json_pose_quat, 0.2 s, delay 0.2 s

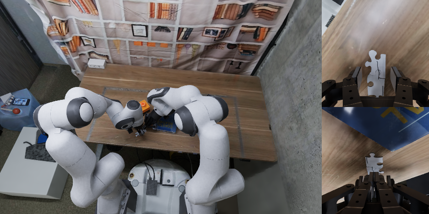R 409 112 43, -41 58 -70, -82 -57 0, 1. L 381 151 32, 0 -1 -100, 80 60 0, 42. Camera -168 -22 1219, 54 3 -84, 6 -100 1
{"right": {"position": [0.409, 0.112, 0.043], "rotation": [0.176, -0.819, 0.427, 0.342], "gripper": 0.001}, "left": {"position": [0.381, 0.151, 0.032], "rotation": [0.002, 0.447, 0.894, -0.003], "gripper": 0.042}}

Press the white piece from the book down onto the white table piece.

{"right": {"position": [0.409, 0.112, 0.032], "rotation": [0.176, -0.819, 0.426, 0.342], "gripper": 0.000}, "left": {"position": [0.381, 0.150, 0.032]}}
